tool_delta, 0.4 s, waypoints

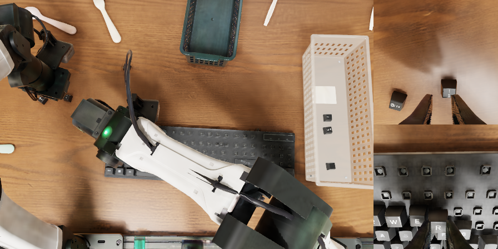R -104 676 89, -1 100 5, 100 1 -6, 14. L -314 677 226, -1 100 4, 96 2 -26, 19. Camera 719, -2 98 21, 100 2 0

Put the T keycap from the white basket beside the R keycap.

R501499496501501500515 L500500500500500500499
